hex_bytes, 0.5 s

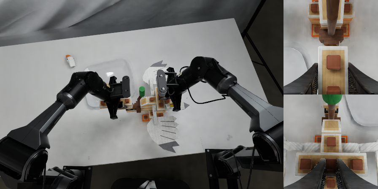R 41 666 281, -52 85 -4, -7 0 100, 13. L -110 696 268, 38 92 3, 7 0 -100, 31. Camera 840, -5 92 40, 100 6 0

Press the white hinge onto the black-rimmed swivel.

7BC7EA8328287CB7F6FFF7F17FD83E7F97FA802FFF
